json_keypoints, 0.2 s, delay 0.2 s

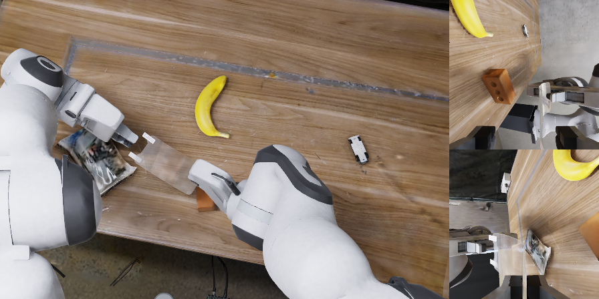R 430 106 159, 32 87 -38, -13 -35 -93, 3. L 488 260 161, -32 -89 -34, -12 -32 94, 50. Camera 155 -5 1285, 30 5 -95, 18 -98 0
{"right": {"points": [391.6, 1.5, 204.1, 431.6, 110.0, 169.9, 428.5, 101.8, 148.2]}, "left": {"points": [526.3, 366.4, 201.9, 484.0, 249.0, 194.3, 492.1, 271.1, 128.6]}}

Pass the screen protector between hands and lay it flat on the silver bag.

{"right": {"points": [392.6, 3.2, 202.3, 431.8, 111.2, 166.4, 429.1, 104.2, 147.9]}, "left": {"points": [517.6, 343.4, 210.1, 474.3, 226.6, 201.5, 482.6, 249.1, 136.1]}}
